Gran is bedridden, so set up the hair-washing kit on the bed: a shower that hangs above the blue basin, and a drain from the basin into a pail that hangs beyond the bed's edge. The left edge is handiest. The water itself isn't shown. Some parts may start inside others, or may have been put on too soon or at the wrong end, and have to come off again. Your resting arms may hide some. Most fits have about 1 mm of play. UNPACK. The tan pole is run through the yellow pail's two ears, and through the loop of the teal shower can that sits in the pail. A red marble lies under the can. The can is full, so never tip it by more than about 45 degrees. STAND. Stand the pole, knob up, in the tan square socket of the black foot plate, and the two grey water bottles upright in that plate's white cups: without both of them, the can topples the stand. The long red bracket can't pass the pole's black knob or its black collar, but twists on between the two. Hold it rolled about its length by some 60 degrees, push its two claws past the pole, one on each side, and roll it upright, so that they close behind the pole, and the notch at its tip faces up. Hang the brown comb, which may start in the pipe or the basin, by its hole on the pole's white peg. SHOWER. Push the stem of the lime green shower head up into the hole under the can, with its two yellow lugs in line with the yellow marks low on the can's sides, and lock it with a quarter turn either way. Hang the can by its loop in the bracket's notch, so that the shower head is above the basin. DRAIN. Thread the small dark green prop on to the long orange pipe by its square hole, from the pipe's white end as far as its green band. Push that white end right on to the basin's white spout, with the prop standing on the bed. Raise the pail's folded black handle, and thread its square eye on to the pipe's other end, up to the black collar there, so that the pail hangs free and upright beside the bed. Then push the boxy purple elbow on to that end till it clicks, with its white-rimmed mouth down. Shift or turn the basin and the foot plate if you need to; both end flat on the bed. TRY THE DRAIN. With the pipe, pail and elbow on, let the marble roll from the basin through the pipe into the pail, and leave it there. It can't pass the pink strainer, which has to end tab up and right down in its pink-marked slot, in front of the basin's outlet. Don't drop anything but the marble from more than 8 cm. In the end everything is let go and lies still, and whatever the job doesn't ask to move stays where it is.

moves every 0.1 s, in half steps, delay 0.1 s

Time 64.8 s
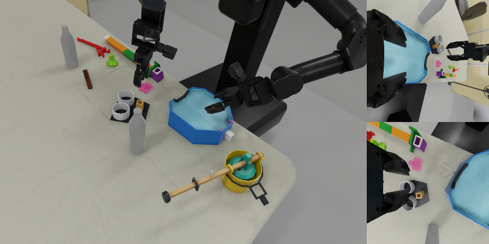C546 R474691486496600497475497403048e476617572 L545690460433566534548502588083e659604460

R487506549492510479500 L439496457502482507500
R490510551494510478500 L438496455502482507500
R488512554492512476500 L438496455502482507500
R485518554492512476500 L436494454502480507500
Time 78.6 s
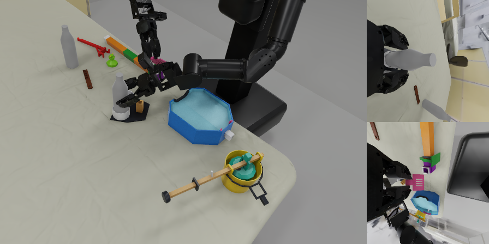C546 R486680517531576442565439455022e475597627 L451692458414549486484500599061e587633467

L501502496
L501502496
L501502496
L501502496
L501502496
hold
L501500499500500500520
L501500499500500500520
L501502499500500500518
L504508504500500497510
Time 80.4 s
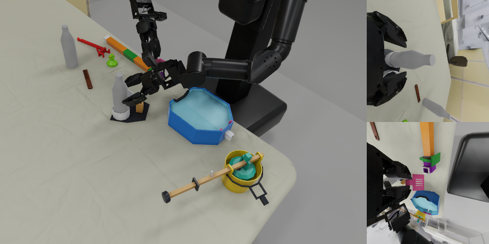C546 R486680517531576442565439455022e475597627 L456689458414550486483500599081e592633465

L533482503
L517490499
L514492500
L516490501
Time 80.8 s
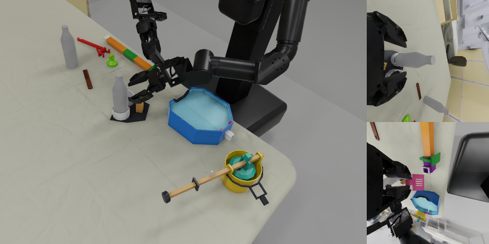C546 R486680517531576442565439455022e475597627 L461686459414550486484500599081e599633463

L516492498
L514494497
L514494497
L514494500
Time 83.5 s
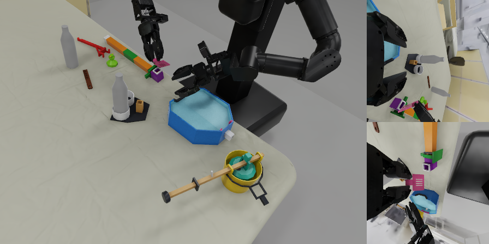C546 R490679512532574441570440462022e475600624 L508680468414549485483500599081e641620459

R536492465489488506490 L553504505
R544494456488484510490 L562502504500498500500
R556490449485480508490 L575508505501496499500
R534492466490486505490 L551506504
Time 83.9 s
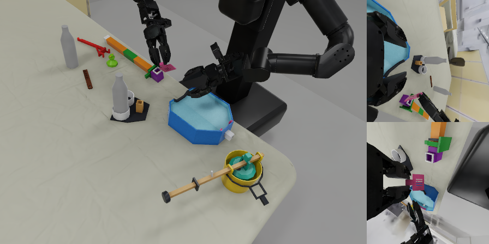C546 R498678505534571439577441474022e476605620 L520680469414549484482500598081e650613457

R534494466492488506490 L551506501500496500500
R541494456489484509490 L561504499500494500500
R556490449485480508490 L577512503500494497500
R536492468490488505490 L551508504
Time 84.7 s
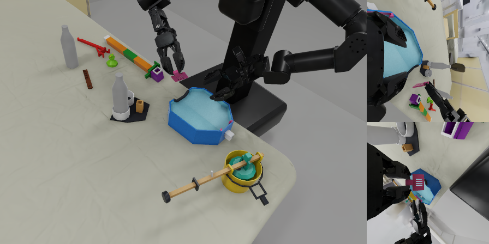C546 R514676489540566436586448500022e477615608 L543682468416550477473499596081e659599455

R537492466492486506490 L554514498500492497500e514482505
R541492456489484509490 L563514494500488497500e516482507
R554490449486482509490e513528451 L576518495501488496500
R533498471492488506490 L551512496501492499500
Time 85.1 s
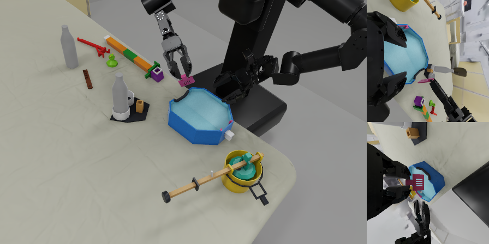C546 R522675481543563435588454513022e478619601 L555684467419551471466500594081e661594455

R533496471492488503490 L551514496503492497500
R536498462489486509490 L562516489500488497500
R549492453488482507490 L575522490501486496500
R534494466492486506490 L555516497503490497500
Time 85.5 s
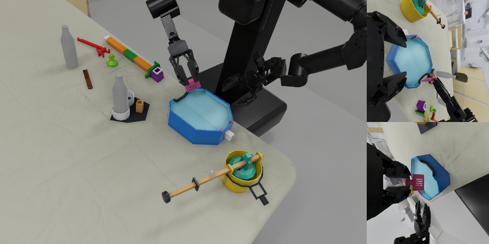C546 R530674474547560435588459525022e480622593 L566687465422552465459499591081e663591456

R534494464490488507490 L553518490501490496500
R544496453488484510490 L562520481500486497500
R556492449486480509490 L572526482501484496500
R532496469492488506490 L544518494501492499500
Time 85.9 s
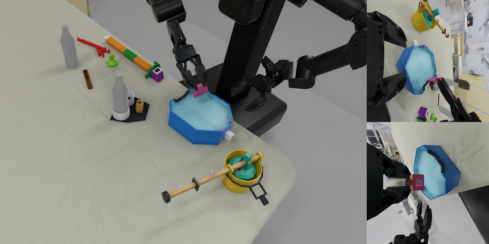C546 R538673465550558436586467538022e481624584 L578690461427554458450500587081e664591457

R530496471492488506490 L539520485501490499500
R538496459489484509490 L549526472501486499500
R551492452488482507490 L558534467501484496500
R530498471492490506490 L539524482501490496500
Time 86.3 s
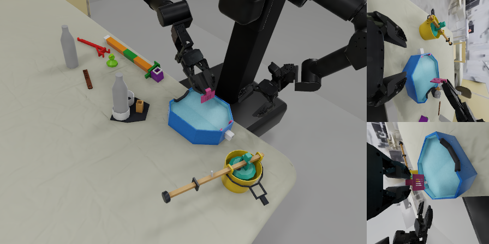C546 R546671458554556437583475549022e483625575 L588694457431555453443500582081e665592459

R533498468490488507490 L526526475501490499500
R542496455488482510490 L527534460501486499500
R555490447486480509490 L529540448500484497500
R530498468492488506490 L516524466500490500500
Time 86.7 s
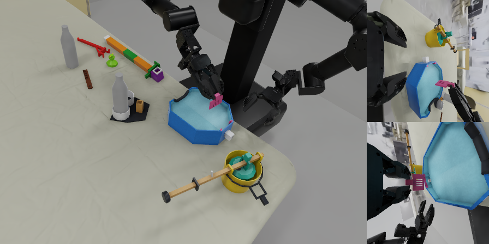C546 R554670450558554439579484560022e485624566 L595701450437557448436500577081e666594462

R532500469493488507490 L504508487
R540500458489484512490
R548492455486482509490
R522500477493492504490
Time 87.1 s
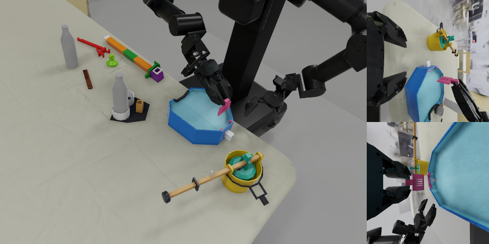C546 R563669442561553441572493569022e488622556 L596703447439558446434500575081e666596463

R515508481496494504490e502484472
R520510475495492506490e507484466
R522508474493490507490
R515510484496492504490
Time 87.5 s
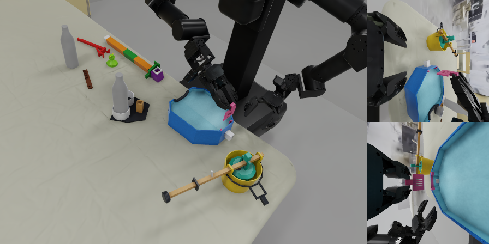C546 R567670437563552442568498573022e490620550 L596703447439557446434500575081e666596463

R505514491
R501516496
R501516499
R506516500
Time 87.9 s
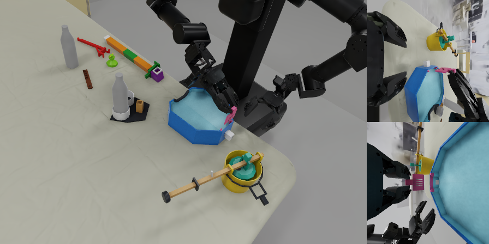C546 R568672436564552443567500574022e492620548 L596703447439557446434500575081e666596463

R503518500
R503518500
R503510500
R503504500
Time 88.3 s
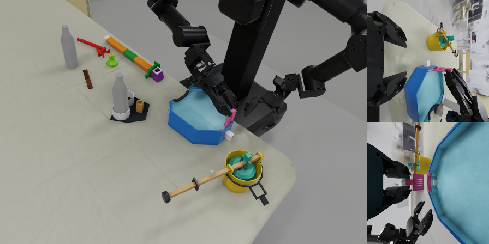C546 R568675436564552443567500574022e493621548 L596703447439557446434500575081e666596463

Re496492496
Re496492496
hold
hold
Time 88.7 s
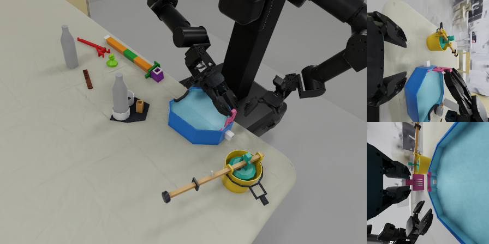C546 R569675436564552443566500575022e493620547 L596703447439557446434500575081e666596463

hold
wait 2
R499504501
R494508503
R493510504
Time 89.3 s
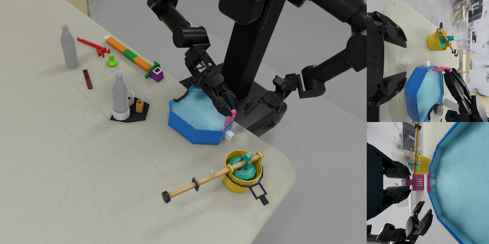C546 R569675435564552443566500575022e493620547 L596703447439557446434500575081e666596463

R494514503
R499518504
R502514504
R503506503
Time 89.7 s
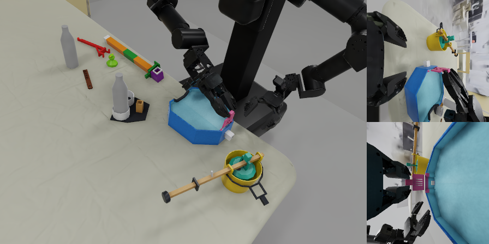C546 R567678436564552443567500575022e493620548 L596703447439557446434500575081e666596463

hold
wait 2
R500504503
R499506504
R499510504
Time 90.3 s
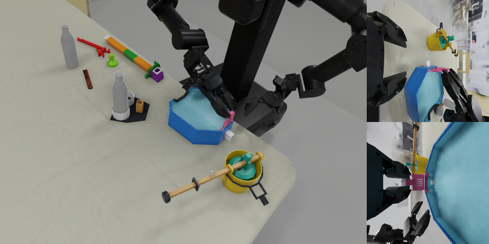C546 R568678436564552443566500575022e493621548 L596703447439557446434500575081e666596463

R497514503
R497516503
R500516503
R501516501
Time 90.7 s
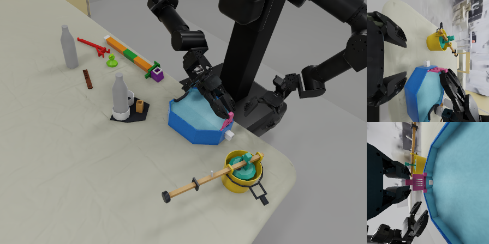C546 R567680436564552443567500575022e494621548 L596703447439557446434500575081e666596463

R500518503
R499518501
R499518501
R499518501
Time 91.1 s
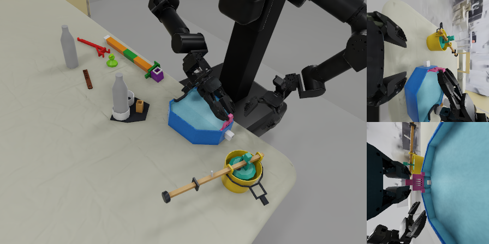C546 R568683436564552443566500575022e495622548 L596703447439557446434500575081e666596463

R499516501
R499516501
R499518501
R499518501
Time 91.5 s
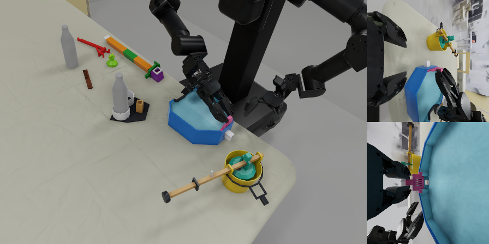C546 R568685436564552443566500575022e496623548 L596703447439557446434500575081e666596463

R499518501
R500518503
R500516503
R499516501
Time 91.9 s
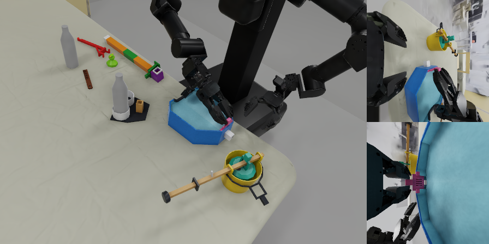C546 R568688436564552443566500575022e498623547 L596703447439557446434500575081e666596463

R499518501
R500516503
R499510504
R499506501
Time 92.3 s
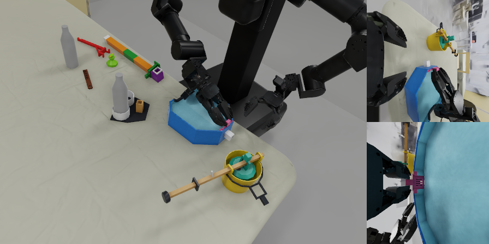C546 R568690436564552443566500575022e499624547 L596703447439557446434500575081e666596463

R499506501
R499506504
R500500500
hold
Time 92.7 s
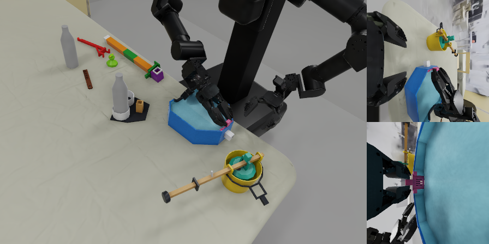C546 R568690436564552443566500575022e499624547 L596703447439557446434500575081e666596463

hold
hold
hold
R500500500500500500518
R500500500499500499518
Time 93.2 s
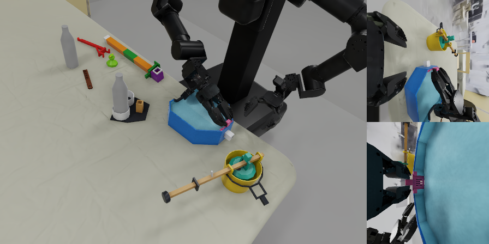C546 R568690436564552443566500575022e499624547 L596703447439557446434500575081e666596463

R500500500499500499516
R500500500500500500507
hold
hold
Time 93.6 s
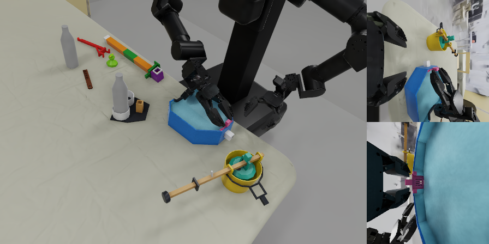C546 R568691436564552443567500575038e498624548 L596703447439557446434500575081e666596463

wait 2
R486476512
R474454522
R467440524
R471436525
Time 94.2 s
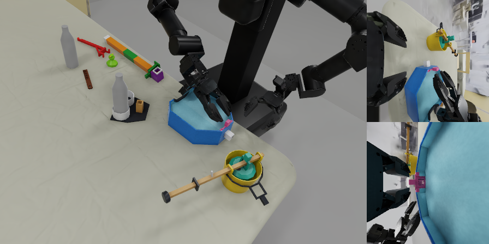C546 R564686439564552443567500575038e494623550 L596703447439557446434500575081e666596463

R483460515
R496484502
hold
hold
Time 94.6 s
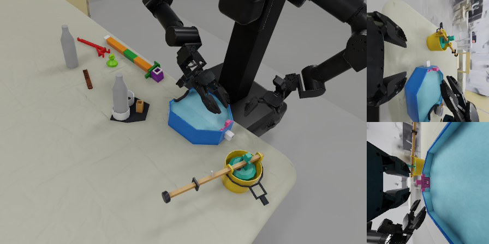C546 R561679442564552443566500575038e488621554 L596703447439557446434500575081e666596463

hold
R488476513503514491516
R477454528504530484516
R474446536504534481513
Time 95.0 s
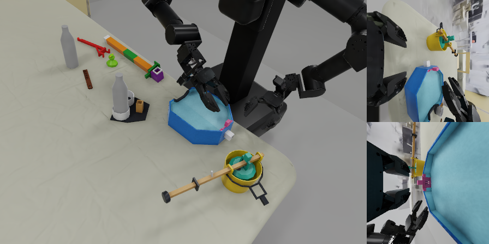C546 R559676443561550439572497569045e487621558 L596703447439557446434500575081e666596463

R483442539504530481506
R478448535502530483500
R474456533504530484500
R469466539507530484500
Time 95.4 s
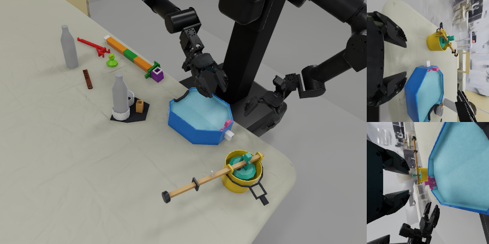C546 R553666450551546427585485550054e484624572 L596703447439557446434500575081e666596463

R462466538507532484500
R467478532505528486500
R475486526504520490500
R477490522505518491500
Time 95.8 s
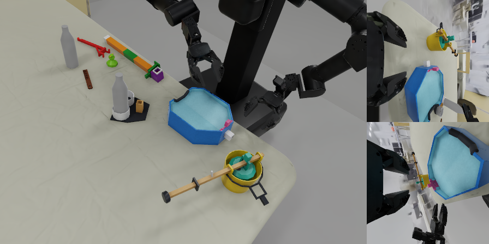C546 R546661457539545419592475531054e484627584 L596703447439557446434500575081e666596463

R474490519505520491500
R471492522505520491500
R470496524504518490500
R468496522504520490500
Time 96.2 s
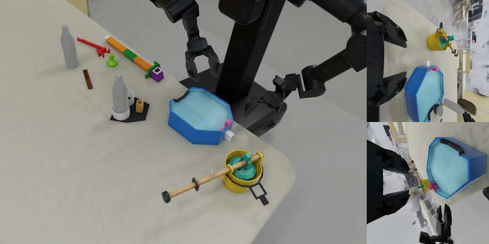C546 R541659461530546416593468517054e485627591 L596703447439557446434500575081e666596463

R470496524505520491500
R461496532508526488500
R447498538511532485500
R445500544511534485500
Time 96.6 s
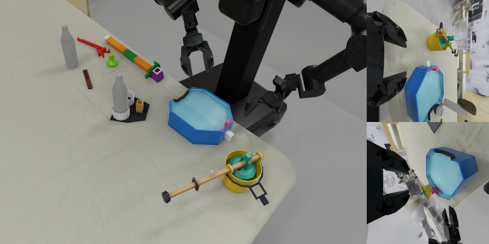C546 R533658467519548414592460498054e486627599 L596703447439557446434500575081e666596463

R443500546511534485500
R448506550512534484500
R445508550514534485500
R468506531508520491500
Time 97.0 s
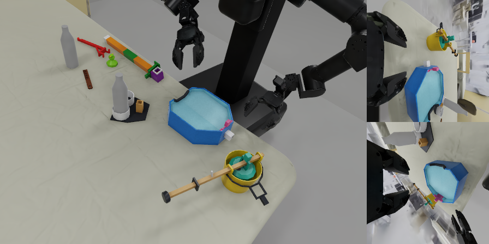C546 R521659476503555416583452472054e488625609 L596703447439557446434500575081e666596463

R468504531507518493500
R456510544511526488500
R466510534508520491500
R469510534508518491500
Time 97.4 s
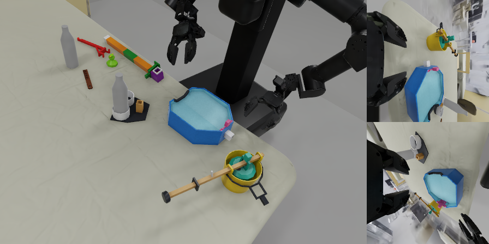C546 R513661483494560420574449456054e490623616 L596703447439557446434500575081e666596463

R456514547512526487500
R463512537510520490500
R466512536510520490500
R456514547511526488500
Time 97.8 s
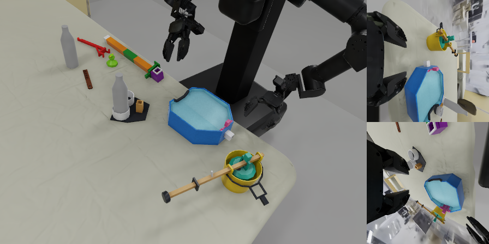C546 R506663491487566426563448442054e490621621 L596703447439557446434500575081e666596463

R466512539510520493500
R467514541511520491500
R459516549512524487500
R466512539510520490500
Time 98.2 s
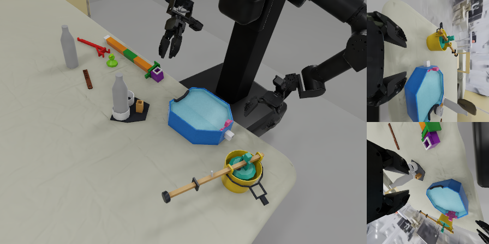C546 R498666500481573435548449429054e490618625 L596703447439557446434500575081e666596463

R467512541510520490500e508488521
R462516552514524485500
R467514544510518490500
R469512542510518490500
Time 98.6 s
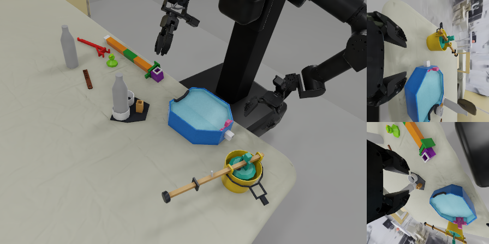C546 R491669509479580444532451419054e491614630 L596703447439557446434500575081e666596463

R466518553514524485500
R467512541510520490500
R470512543510518490500
R466518556514522485500
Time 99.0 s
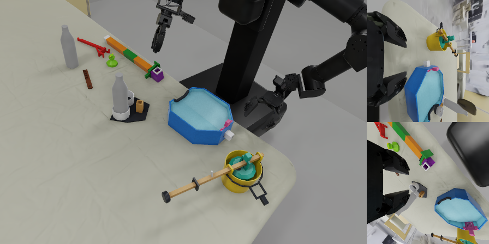C546 R485672518479586453515455412054e490610633 L596703447439557446434500575081e666596463

R470514546511518488500
R474510536508514491500
R476512538508514491500
R473514540510516490500e500484511
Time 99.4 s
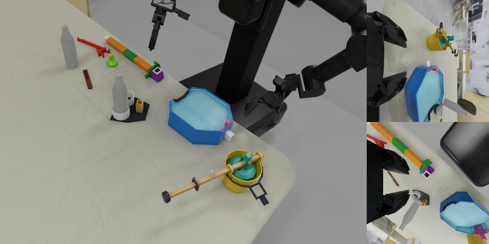C546 R481674526482591462501461408054e488604636 L596703447439557446434500575081e666596463

R476516540510516490500e500486511
R468518549512520487500
R461522559514524483500
R465514546511518488500
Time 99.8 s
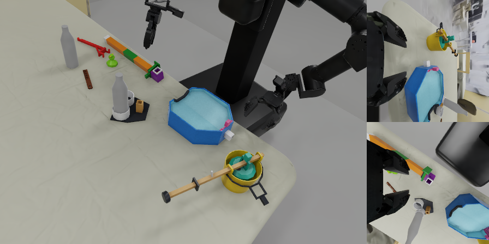C546 R476678535488595471485469406054e487600638 L596703447439557446434500575081e666596463

R465516546511518488500
R466522556514522483500
R466516542510518490500
R466516542509518487500
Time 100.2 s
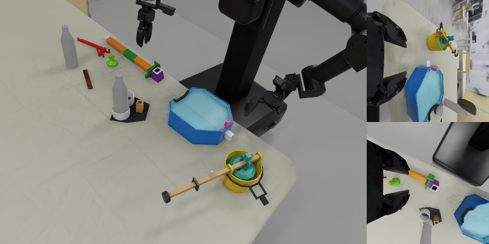C546 R470681545495598480469479407054e485594639 L596703447439557446434500575081e666596463

R468522555512522478500
R469514539508514488500
R474514531507510493500
R478518532507512487500
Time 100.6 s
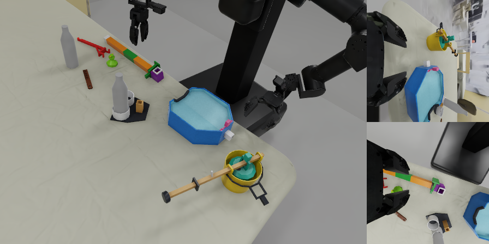C546 R466684553504599486457489410054e484591640 L596703447439557446434500575081e666596463

R470520538508516486500
R469518536508516486500
R462526541508518480500
R455536545508522477500
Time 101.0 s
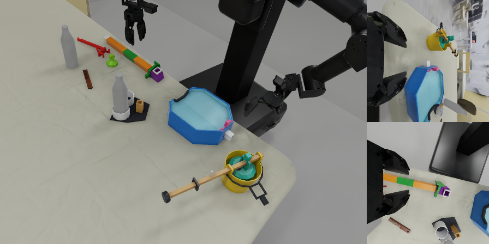C546 R461688560515598490448500415054e484593639 L596703447439557446434500575081e666596463

R463530534507518484500
R464532527507514484500
R463536522505514480500
R465532520504514487500
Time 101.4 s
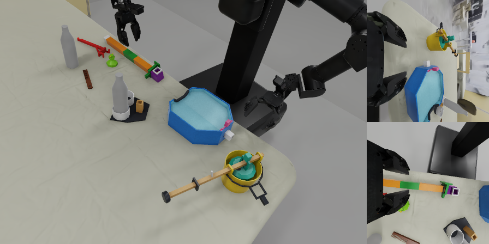C546 R454695567528596492439512421054e484599635 L596703447439557446434500575081e666596463

R469526515504510490500
R476524514502508489500
R476524511501508490500
R480518509501508493500
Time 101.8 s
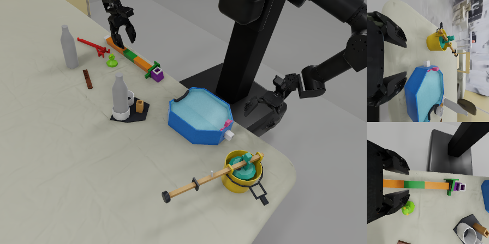C546 R449700569536593492436518426054e483606629 L596703447439557446434500575081e666596463

R485516508501506493500
R489512506501504493500
R489512506501504496500
R489510506501504496500
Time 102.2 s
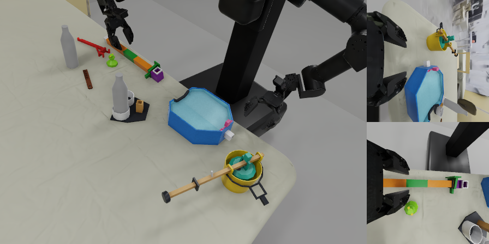C546 R446703571540591491434522428054e482609625 L596703447439557446434500575081e666596463

R492512506501504496500
R492510506
R496506504
R497502503
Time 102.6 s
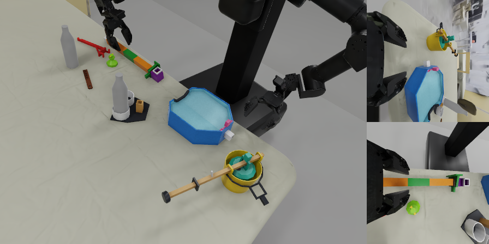C546 R444704571541591490433523430054e481611623 L596703447439557446434500575081e666596463

hold
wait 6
R510518498501500499500
R518530498
R518526498
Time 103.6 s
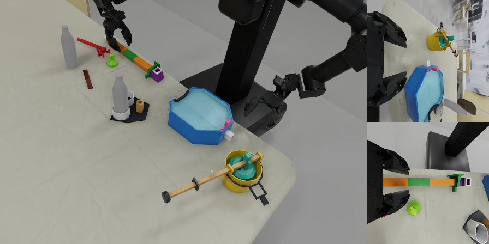C546 R445707571542590491433524430054e482612622 L596703447439557446434500575081e666596463

R513522501501502499500
R511522500
R513520498
R506512500
